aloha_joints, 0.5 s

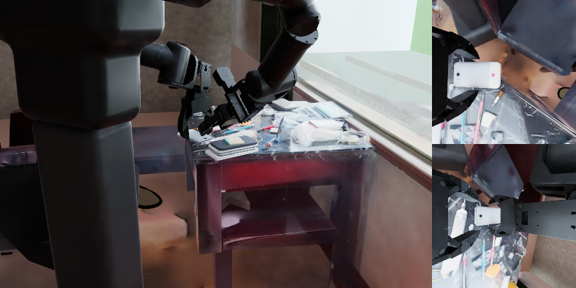R joints 102 -146 -53 -81 -71 -8 10, 482 -28 45, 28 72 -64, 93 -36 1, 77. L joints -60 6 -83 -54 159 -27 71, 507 37 1, 0 0 -100, 93 -36 0, 82. Camera -676 -669 484, 83 44 -34, 47 -88 0
[-1.048, 0.111, -1.454, -0.939, 2.781, -0.478, 1.233, 0.87, 1.776, -2.551, -0.924, -1.410, -1.238, -0.137, 0.171, 0.82]

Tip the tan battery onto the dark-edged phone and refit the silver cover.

[-1.068, 0.151, -1.453, -1.037, 2.777, -0.529, 1.275, 0.87, 1.651, -2.389, -0.893, -1.614, -1.214, -0.088, 0.170, 0.81]
